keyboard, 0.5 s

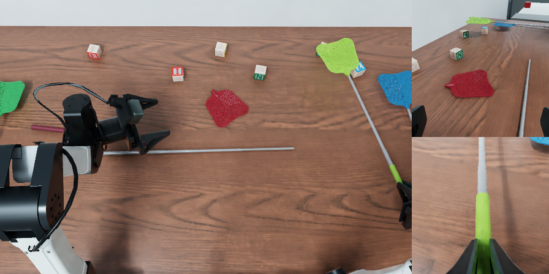R 451 829 236, -22 48 85, 96 -3 26, 11. L -125 764 390, 91 17 37, 37 1 -93, 90. Camera 893, -2 91 41, 100 2 0

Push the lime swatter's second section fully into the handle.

R> d23 f16 s2 e4 x11 L> a1 f2
